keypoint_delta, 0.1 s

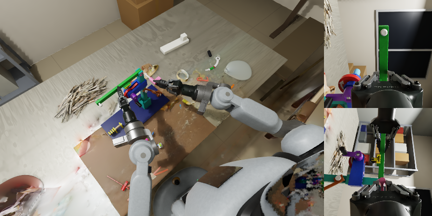R -29 626 429, -96 1 29, -3 -100 -7, 16. L -187 627 392, -40 0 92, -1 -100 -1, 20. Camera 960, 0 90 44, 100 0 0

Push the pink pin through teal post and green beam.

R495503498499482496501513499 L501502500501521500500482499
